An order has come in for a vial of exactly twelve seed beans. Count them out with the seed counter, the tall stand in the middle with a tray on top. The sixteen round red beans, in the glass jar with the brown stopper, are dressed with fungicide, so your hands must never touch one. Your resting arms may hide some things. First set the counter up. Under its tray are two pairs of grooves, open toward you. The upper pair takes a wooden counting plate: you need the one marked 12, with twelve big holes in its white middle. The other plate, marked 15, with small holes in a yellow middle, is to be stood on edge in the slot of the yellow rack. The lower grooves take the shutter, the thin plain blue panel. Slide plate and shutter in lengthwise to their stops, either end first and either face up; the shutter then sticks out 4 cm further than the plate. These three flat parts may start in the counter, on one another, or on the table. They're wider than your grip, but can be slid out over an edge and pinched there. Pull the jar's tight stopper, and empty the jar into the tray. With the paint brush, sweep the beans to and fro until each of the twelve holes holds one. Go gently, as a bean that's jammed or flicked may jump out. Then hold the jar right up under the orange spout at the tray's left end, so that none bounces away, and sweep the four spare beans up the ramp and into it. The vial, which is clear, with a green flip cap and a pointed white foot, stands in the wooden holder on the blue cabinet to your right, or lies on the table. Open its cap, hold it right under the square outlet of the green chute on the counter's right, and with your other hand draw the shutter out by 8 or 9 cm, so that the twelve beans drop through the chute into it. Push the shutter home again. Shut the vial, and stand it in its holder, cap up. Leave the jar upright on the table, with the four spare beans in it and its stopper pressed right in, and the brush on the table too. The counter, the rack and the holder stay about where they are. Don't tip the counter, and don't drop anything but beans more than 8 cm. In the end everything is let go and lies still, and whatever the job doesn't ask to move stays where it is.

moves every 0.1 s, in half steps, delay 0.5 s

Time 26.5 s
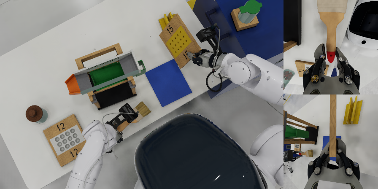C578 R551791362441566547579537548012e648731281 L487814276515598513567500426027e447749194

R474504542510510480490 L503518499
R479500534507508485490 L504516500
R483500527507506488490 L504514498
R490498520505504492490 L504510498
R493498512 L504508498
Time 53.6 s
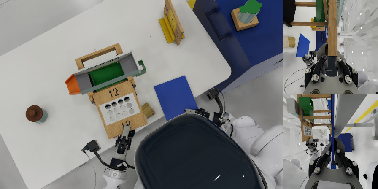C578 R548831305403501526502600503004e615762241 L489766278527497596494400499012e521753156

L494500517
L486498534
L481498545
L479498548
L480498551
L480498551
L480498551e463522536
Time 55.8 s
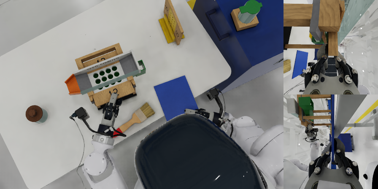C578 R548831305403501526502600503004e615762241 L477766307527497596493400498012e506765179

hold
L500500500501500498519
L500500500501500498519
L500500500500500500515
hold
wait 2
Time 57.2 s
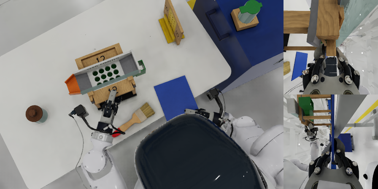C578 R548831305403501526502600503004e615762241 L477765307527496596493400498029e504765179

L497522489
L497514498
L494508506
L494502510
L494500510
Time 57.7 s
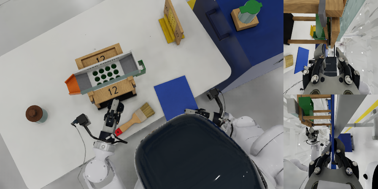C578 R548831305403501526502600503004e615762241 L478768300528497596493400499029e506764174

L493500512
L494500510
L496500507
hold
hold
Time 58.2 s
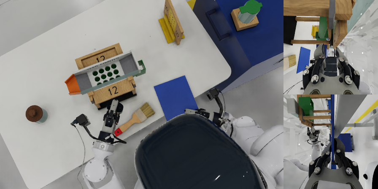C578 R548831305403501526502600503004e615762241 L478770301528497596493400499029e505764174

hold
L499502464499500502500
L500502425
R499472497 L474518432497496517540
R499446497498500496497 L450530459494494529540
R499432490490498486497 L432532481494492536540
R498430485482496479497 L425534488494492539540
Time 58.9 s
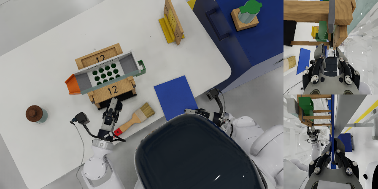C578 R548831305403501526502600503004e616761240 L477769300528497596493400499029e504764174

R497424479478494475497 L436530493494494532532
R495424478478492472497 L449524494494494525517
R493424477479492473497 L458520495496496521505
R494426480479492473497 L458520495496496521500
R489432479480492476497 L443528493495494530500
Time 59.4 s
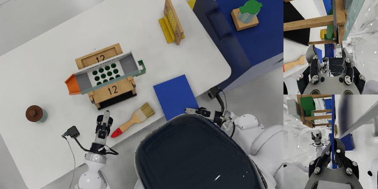C578 R547820303404512524511599494004e622756230 L467775290523507597518402503087e502763166

R486438482483492478497 L430532492494492536500
R478446479484494480497 L425536491493492538500
R472450478486494482497 L427534492494492536500
R444460465486494484497 L427534492494492536500
R419464459489494488497 L425536491493492538500
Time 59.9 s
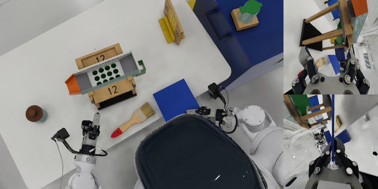C578 R546804297409540512536589473004e631745221 L457781289516516597539408509104e495763166

R397472454500496504497 L425534491493492538500
R388480456512498515497 L427534492494492536500
R409484457512500519497 L427534492494492536500
R430480465513502520497e469498467 L427536492494494536500
R446482473517504522497e475492465 L440528493494496529500
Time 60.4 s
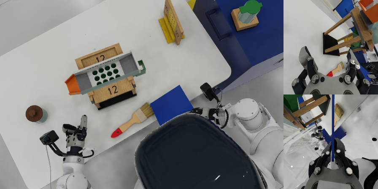C578 R537795288418557501552576462004e633744221 L442790287501525597567428518104e488764168

R449480473517504525497 L454524495495496523500
R455480474520506524497 L460520496496496521500
R453476473521506527497 L460522496494496520500
R457478475519504526497 L449524494496494526500
R458480476520504524497 L440530493494494532500
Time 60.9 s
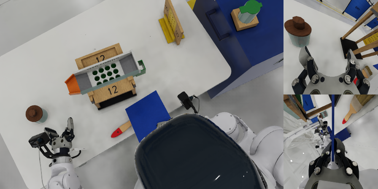C578 R515789281409541509538589474004e626746217 L426800286487528595585454526104e481764171

R463482479520504522497 L443532493494494529500
R467482482516504520497 L448526496494494525500
R474486489511502516497 L460520496496496518500
R479488489509502513497 L469516497497498517500
R487492494506502509497 L478512498498498511500
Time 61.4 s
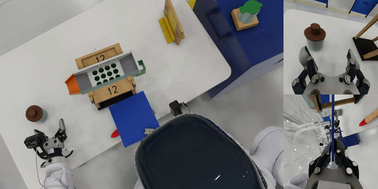C578 R503782277403516519515599492004e621745212 L416807285475527593592476531104e476763174

R492494495504500505497 L485508498499498506500
R496496500 L491502499
R496496500 L497502498
R498496499
hold
